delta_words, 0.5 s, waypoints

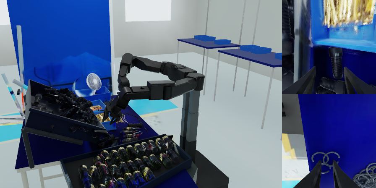R -131 748 1835, 0 100 0, -90 -1 -44, 20. L -208 688 1391, -56 83 6, 79 50 35, 51. Base. Camera 777, 0 34 94, 100 0 0

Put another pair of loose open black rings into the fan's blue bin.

R right 1 down 1 tipaway 0 open 2 L left 5 down 17 near 5 tipaway 0 open 1 B500500500
